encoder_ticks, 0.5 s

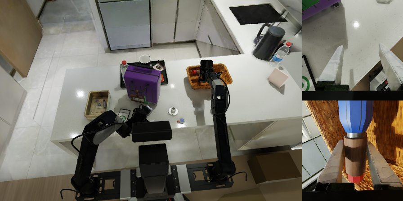R joints -5 160 -139 20 -7 100, 665 -407 74, 71 -16 -69, -65 24 -72, 35. L joints -48 123 -47 -34 8 2, 328 6 89, 56 -47 -68, -68 -73 -7, 56. Camera -155 9 1018, 55 -3 -83, -9 -100 -2
1996,3874,461,2274,1972,3189,35,1502,3447,1510,1656,2136,2070,56

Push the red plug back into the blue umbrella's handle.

1996,3873,470,2269,1975,3187,0,1502,3447,1510,1656,2136,2070,56
